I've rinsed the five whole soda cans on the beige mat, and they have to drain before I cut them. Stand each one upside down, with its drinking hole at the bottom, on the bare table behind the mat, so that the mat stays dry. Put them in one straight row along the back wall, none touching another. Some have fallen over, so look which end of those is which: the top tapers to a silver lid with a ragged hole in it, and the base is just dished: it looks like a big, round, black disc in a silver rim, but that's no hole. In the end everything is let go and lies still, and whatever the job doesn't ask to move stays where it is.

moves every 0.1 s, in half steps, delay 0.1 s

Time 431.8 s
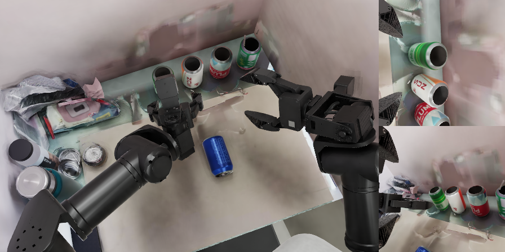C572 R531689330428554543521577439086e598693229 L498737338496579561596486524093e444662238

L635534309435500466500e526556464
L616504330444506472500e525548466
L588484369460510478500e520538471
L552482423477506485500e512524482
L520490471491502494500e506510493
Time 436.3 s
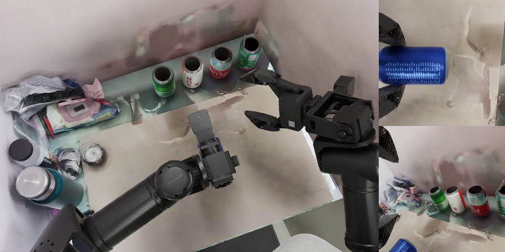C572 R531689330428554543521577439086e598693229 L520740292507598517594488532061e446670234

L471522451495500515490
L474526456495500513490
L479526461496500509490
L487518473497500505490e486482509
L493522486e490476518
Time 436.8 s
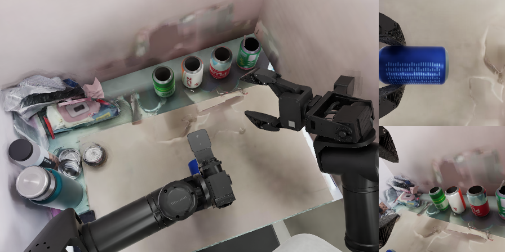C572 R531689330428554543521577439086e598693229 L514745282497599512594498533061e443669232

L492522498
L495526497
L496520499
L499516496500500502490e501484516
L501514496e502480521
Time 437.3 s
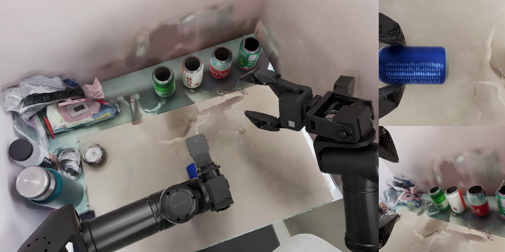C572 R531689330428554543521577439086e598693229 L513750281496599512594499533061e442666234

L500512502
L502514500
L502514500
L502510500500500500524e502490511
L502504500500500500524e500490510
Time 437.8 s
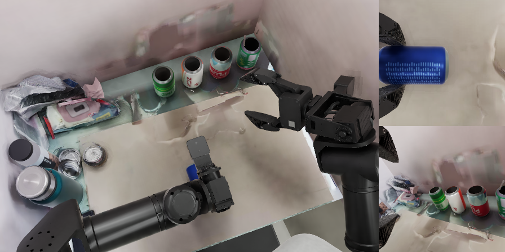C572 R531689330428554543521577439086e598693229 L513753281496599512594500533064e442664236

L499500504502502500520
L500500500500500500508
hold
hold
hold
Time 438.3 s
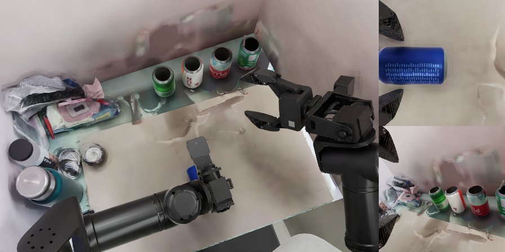C572 R531689330428554543521577439086e598693229 L513753282495599513595500532084e443662238

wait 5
L498502508493500496500
L494502517483500494500
L489498533479498494500
L488498538475498491500
L486500538475498491500e532468541
L483500542475496491500e545472542
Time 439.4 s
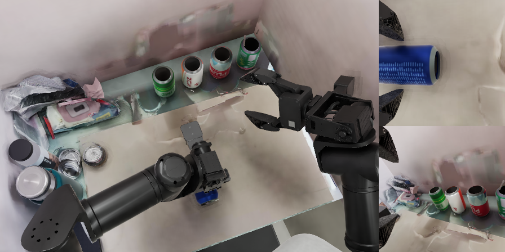C572 R531689330428554543521577439086e598693229 L512754286504599490594499533084e448659243

L482502537478498496500
L485504532480498496500
L494500519488498498460
L494500511498498500460
L500500502500500500467
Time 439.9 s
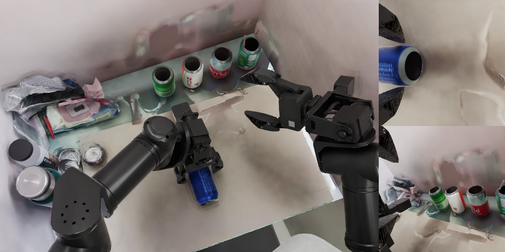C572 R531689330428554543521577439086e598693229 L510754291508597477594500534061e457656250

L500500500500500500483
L500500500500500500483
L500500500500500500484
L500486500
L500470500
L499452504
L499442504
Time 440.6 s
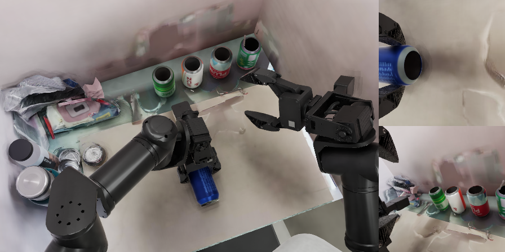C572 R531689330428554543521577439086e598693229 L510749290508597476594501534061e455654249

L499442504
L499446504e476488495
L499468504e487496495
L504488503
hold
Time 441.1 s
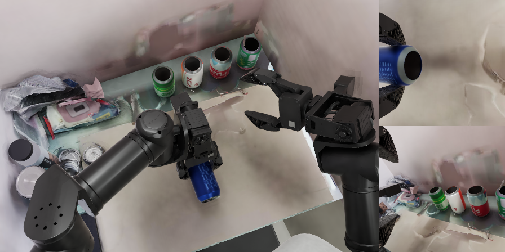C572 R531689330428554543521577439086e598693229 L510739291508597477594500534061e450651249

hold
hold
L489498512509500504490
L483496525517500508490
L474490540527500509490
L467488551534500513490
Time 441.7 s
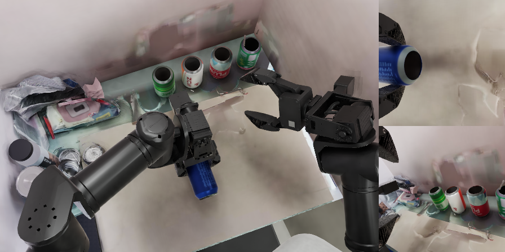C572 R531689330428554543521577439086e598693229 L507738296504599488594501535061e447650248

L463486550536500515490
L466486548534502515490e470470496
L464488548534502513490e474470499
L457488550536502515490
L458490547533502517490
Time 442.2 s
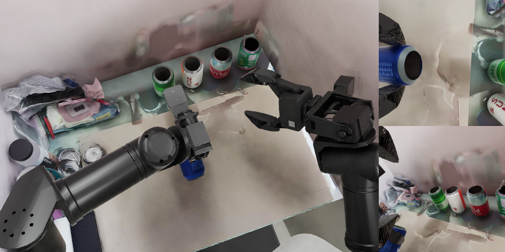C572 R531689330428554543521577439086e598693229 L497734311490597521594502535061e440646246

L464490546533504517490
L464490546534504515490
L462492545534504515490
L460494545534506515490
L461498541534506515490
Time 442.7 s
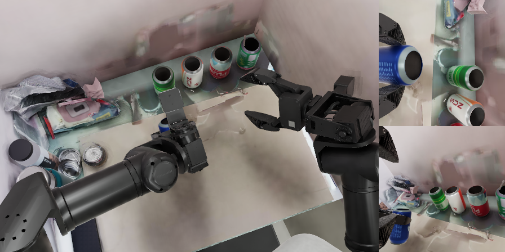C572 R531689330428554543521577439086e598693229 L487731325479583552594504533061e436646244

L458498538534506515490
L459500539532506515490
L458502538532506513490
L455502540532508513490
L452504535532508513490
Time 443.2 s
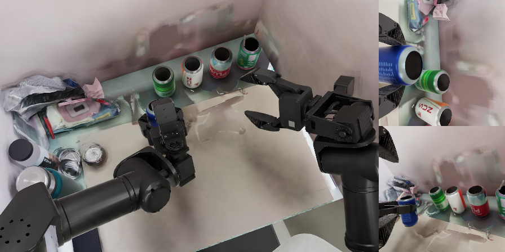C572 R531689330428554543521577439086e598693229 L477728337474558577596505529061e434650240

L452504535534508511490
L449510532533510509490
L447512530533510507490
L449516541526506503490
L458526547516506501490
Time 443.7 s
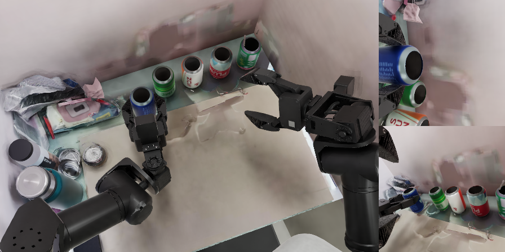C572 R531689330428554543521577439086e598693229 L465728348479531593598502521061e436658236

L468518549515504499490
L478510528508500500490
L487514522
L494514527
L492514527
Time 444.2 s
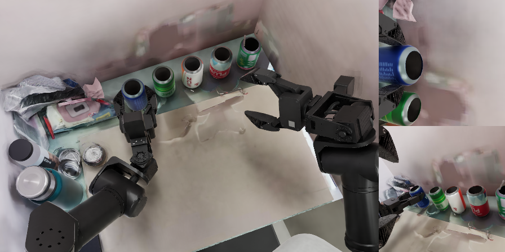C572 R531689330428554543521577439086e598693229 L460732356481525595598500520061e442664236

L496514520502502500490
L497512516
L496508507
L499506506
L501512506
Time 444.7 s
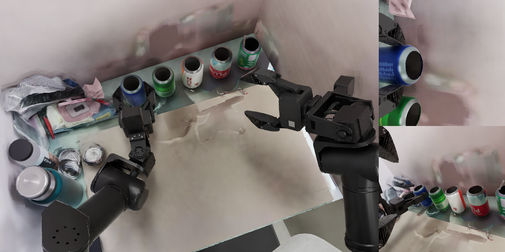C572 R531689330428554543521577439086e598693229 L459734360482524595598500519061e447667237

L501514506
L501514506
L499510506
L500506502500498500519
L502500500500500500519
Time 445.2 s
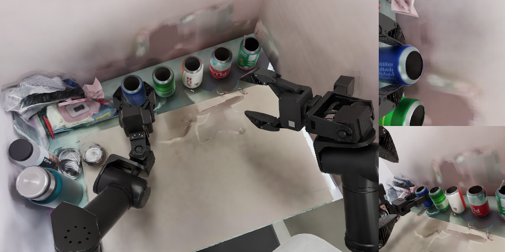C572 R531689330428554543521577439086e598693229 L459737361481524595598500519063e451669237

L502498500500500500515
L502498500500500500506
L500498502
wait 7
L504492482
L507484465
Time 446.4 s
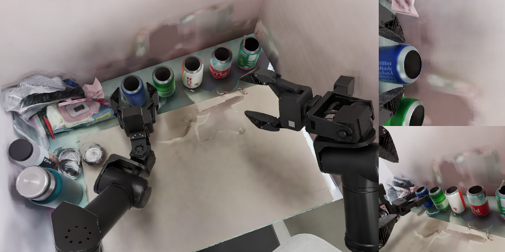C572 R531689330428554543521577439086e598693229 L459736360481524595598500520079e449668236

L512476449
L514472440
L513480454
L518464461502498500514
L524442460505492503514
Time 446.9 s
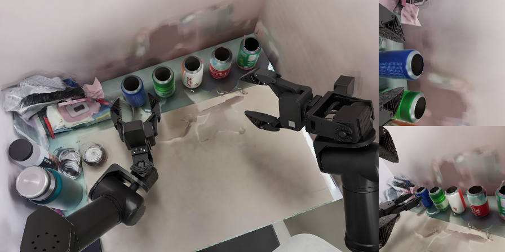C572 R531689330428554543521577439086e598693229 L461729348479524595598501521081e438662235

L535422489504496501511
L535418519500502500505
L523426535498506498500
L516442534497508495500
L507470518498506498500
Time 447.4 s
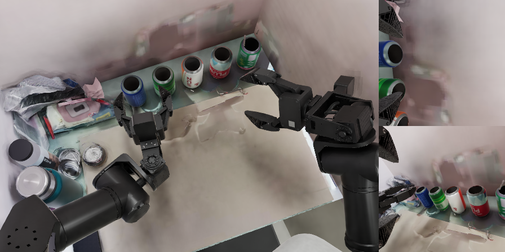C572 R531689330428554543521577439086e598693229 L468713351481525595598500520093e433654237

L503486507
hold
hold
hold
hold
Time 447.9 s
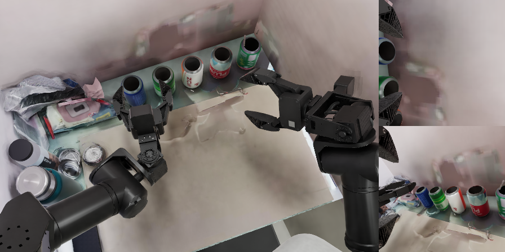C572 R531689330428554543521577439086e598693229 L469711352482524595598500519093e432651238

hold
hold
hold
hold
hold
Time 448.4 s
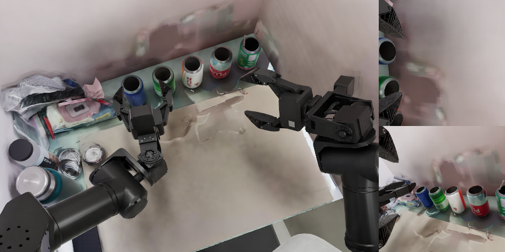C572 R531689330428554543521577439086e598693229 L469711352482524595598500519093e432651238

hold
hold
hold
hold
hold
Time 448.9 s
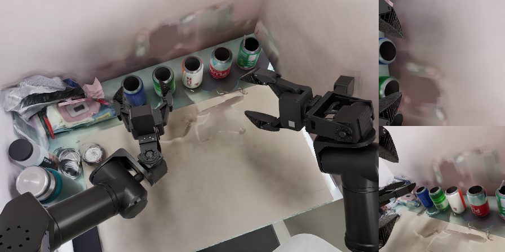C572 R531689330428554543521577439086e598693229 L469711351482524595598500519093e432651238

done
